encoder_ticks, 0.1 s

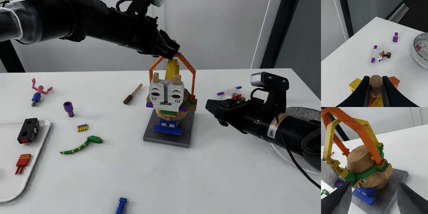R joints 7 94 -30 -37 -49 48, 377 -155 150, 80 53 -29, 37 -81 -46, 50. L joints -25 114 -100 -56 34 67, 472 -45 251, 48 -73 -49, -84 -55 -1, 13. Camera -2 -21 470, 76 1 -65, 0 -100 -1
2130,3118,1712,1623,1495,2596,50,1763,3345,909,1411,2440,2806,13

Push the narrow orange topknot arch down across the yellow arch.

2130,3118,1712,1623,1495,2596,50,1761,3352,917,1401,2432,2822,0
